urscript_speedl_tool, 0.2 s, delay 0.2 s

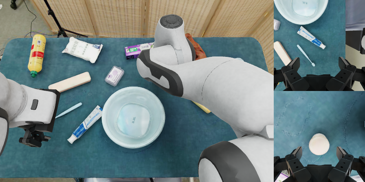R 105 762 395, 1 100 -1, -68 0 -73, 75. L -254 531 113, 2 100 1, -6 1 -100, 85. Camera 852, 0 93 37, 100 0 0

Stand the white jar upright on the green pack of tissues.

speedl(in_tool([0.003, -0.001, 0.041, 0.00, 0.00, 0.00]), a=5) # right
rq_move(30) # right
speedl(in_tool([0.000, 0.000, 0.000, 0.00, 0.00, 0.00]), a=5) # left
rq_move(0) # left
